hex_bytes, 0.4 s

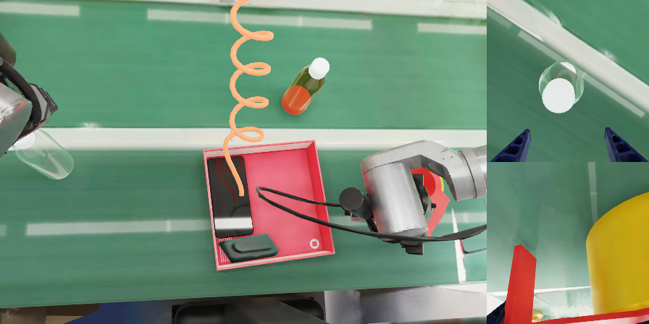R 472 777 77, 56 83 -6, 11 0 99, 83. L -227 577 168, -17 96 22, 80 0 60, 59. Camera 833, 14 96 23, 99 -14 0

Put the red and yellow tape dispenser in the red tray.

71F8575C884681A87C62F8008008008008008006C5
